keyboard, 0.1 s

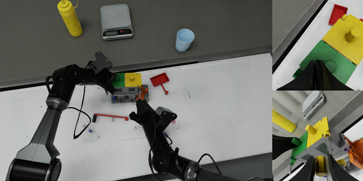R 19 617 206, -31 29 91, 70 71 1, 12. L -88 624 317, 51 78 37, 63 -3 -78, 0. Camera 794, 0 92 38, 100 0 0

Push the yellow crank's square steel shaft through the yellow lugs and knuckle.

R> w1 x12
